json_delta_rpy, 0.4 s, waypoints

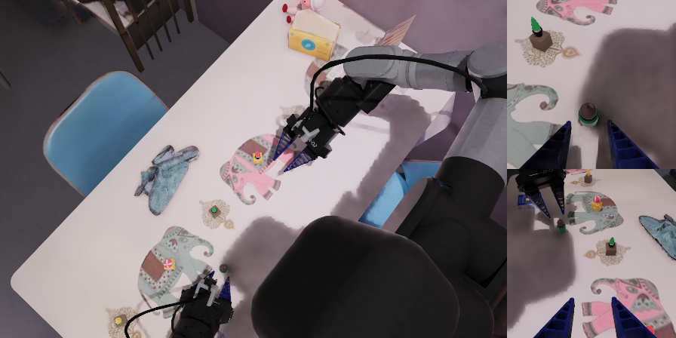R 287 -251 160, 14 85 -50, 99 -16 0, 36. L 241 38 45, 26 -78 -57, -95 -32 0, 37. Camera 148 23 1115, 18 -22 -96, -78 -63 0

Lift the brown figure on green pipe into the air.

{"right": {"rotation": {"roll": 0.0, "pitch": 0.0, "yaw": -0.1}, "grip": 0.34}, "left": {"position": {"x": 8.3, "y": -19.7, "z": -14.3}, "rotation": {"roll": -0.4, "pitch": -0.2, "yaw": 0.1}, "grip": 0.00}}
